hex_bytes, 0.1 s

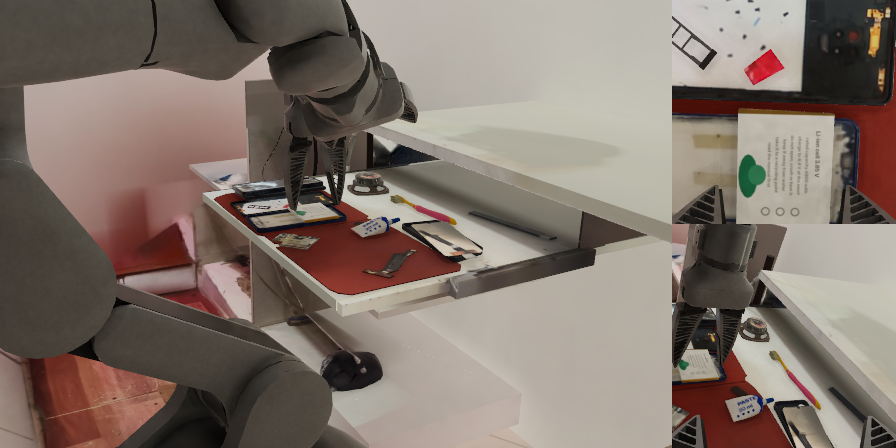R 42 165 845, 19 41 89, 95 -32 -6, 93. L -35 347 1139, -1 100 0, 90 1 44, 71. Camera 389, 0 33 95, 100 0 0

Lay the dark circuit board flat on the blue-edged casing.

8008008008008008003587967B07E77EE7F573967D
